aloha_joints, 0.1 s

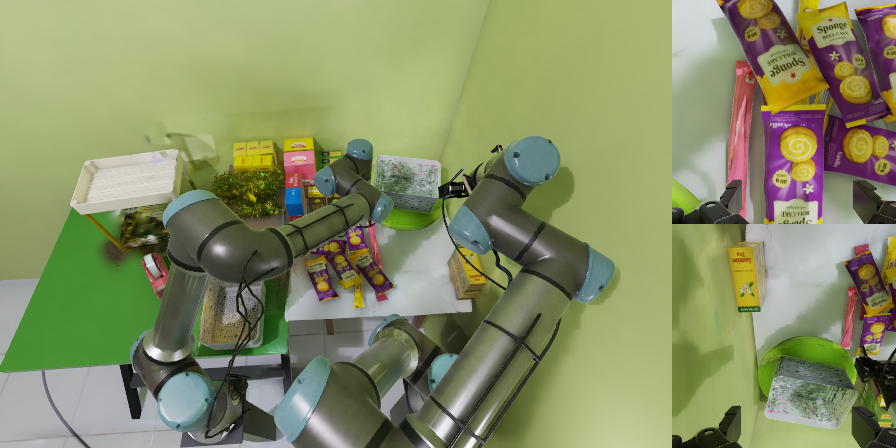R joints 44 -127 110 -96 -71 -41, 372 -371 440, 49 -3 -87, 2 100 -3, 87. L joints 42 -53 74 -104 -96 -52, 536 -135 97, -16 3 -99, -7 100 5, 88. Camera -135 -48 1098, 56 -1 -83, -6 -100 -2
[0.737, -0.918, 1.300, -1.818, -1.676, -0.904, 1.00, 0.773, -2.221, 1.922, -1.670, -1.238, -0.715, 1.00]

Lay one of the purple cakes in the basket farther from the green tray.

[0.739, -0.895, 1.324, -1.867, -1.674, -0.901, 1.00, 0.773, -2.221, 1.922, -1.670, -1.238, -0.715, 1.00]
